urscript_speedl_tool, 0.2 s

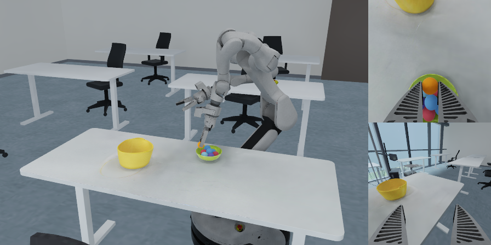R -24 642 2064, -88 37 -31, -33 1 95, 119. L 100 763 1738, -29 96 -5, 2 6 100, 37. Camera 859, 0 34 94, 100 0 0

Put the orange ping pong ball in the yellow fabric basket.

speedl(in_tool([0.000, 0.000, 0.000, 0.00, 0.00, 0.00]), a=5) # right
rq_move(2) # right
speedl(in_tool([0.039, -0.004, 0.006, 0.00, 0.04, 0.05]), a=5) # left
rq_move(183) # left
